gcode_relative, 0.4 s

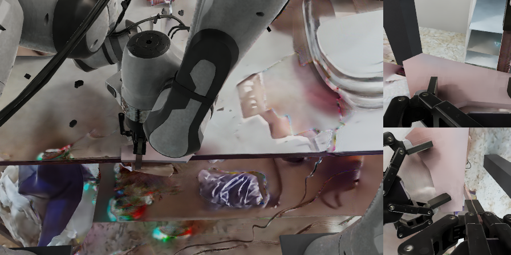R 318 84 92, 1 14 -99, -100 5 -1, 5. L 357 56 20, -88 -23 -43, -25 97 0, 88. Camera -108 0 833, 54 -5 -84, -5 -100 3

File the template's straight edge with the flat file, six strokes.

T1 G91 G1 X1.7 Y18.4 Z-0.2 A0.0 B0.0 C0.0 S0.0
T2 G91 G1 X0.3 Y-0.2 Z0.0 A0.0 B0.0 C0.0 S88.6
